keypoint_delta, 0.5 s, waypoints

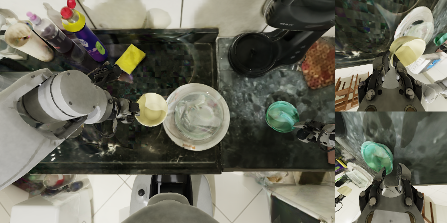R 458 636 44, -29 91 31, 64 42 -64, 30. L -109 514 84, 33 94 6, 93 -33 16, 6. Camera 857, -3 99 17, 100 3 0

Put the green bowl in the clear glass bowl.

R495520507519512480480487519 L500500500494502499506498501
